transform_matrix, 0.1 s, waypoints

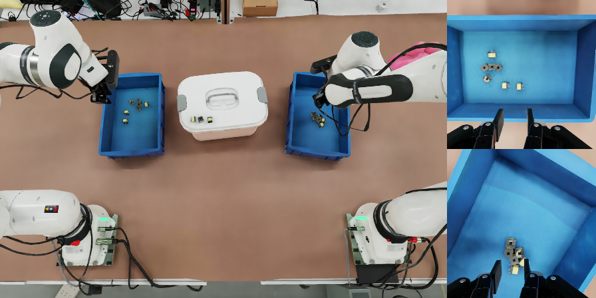R 441 -369 111, 0 -3 -100, 36 -93 3, 32. L 418 439 212, -1 0 -100, -100 -6 1, 34. Camera -87 23 1040, 35 0 -94, 0 -100 -1
right matrix: 0.934 0.356 -0.002 0.441 0.356 -0.934 -0.028 -0.369 -0.012 0.026 -1.000 0.111; gripper: 0.032
left matrix: 0.057 -0.998 -0.009 0.418 -0.998 -0.057 -0.003 0.439 0.002 0.009 -1.000 0.212; gripper: 0.034

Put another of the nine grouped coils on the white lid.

right matrix: 0.939 0.344 0.000 0.445 0.344 -0.939 -0.002 -0.363 0.000 0.002 -1.000 0.105
left matrix: 0.060 -0.998 -0.006 0.418 -0.998 -0.060 -0.002 0.439 0.002 0.006 -1.000 0.212; gripper: 0.033
